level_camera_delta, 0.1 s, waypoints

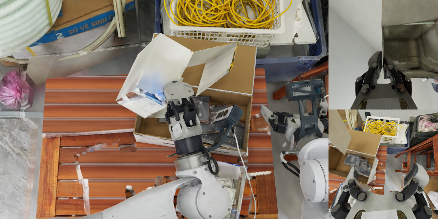R 288 890 314, -8 58 81, 100 1 9, 126. L 20 780 317, -24 -23 94, -38 92 12, 2. Camera 1111, 0 95 32, 100 0 0

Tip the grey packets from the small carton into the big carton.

L462489510490499467498
